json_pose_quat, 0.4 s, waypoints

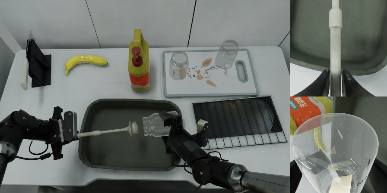R 267 -15 138, 71 49 -51, -55 -8 -83, 77. L 231 269 133, 19 -35 -92, -98 -14 -15, 15. Camera -5 0 869, 46 6 -89, 3 -100 -5
{"right": {"position": [0.267, -0.015, 0.138], "rotation": [0.461, -0.713, 0.499, -0.173], "gripper": 0.077}, "left": {"position": [0.231, 0.269, 0.133], "rotation": [0.067, 0.730, -0.652, 0.193], "gripper": 0.015}}

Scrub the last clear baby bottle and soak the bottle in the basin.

{"right": {"position": [0.264, -0.008, 0.138], "rotation": [0.463, -0.712, 0.498, -0.173], "gripper": 0.055}, "left": {"position": [0.234, 0.266, 0.133], "rotation": [0.063, 0.733, -0.649, 0.195], "gripper": 0.000}}
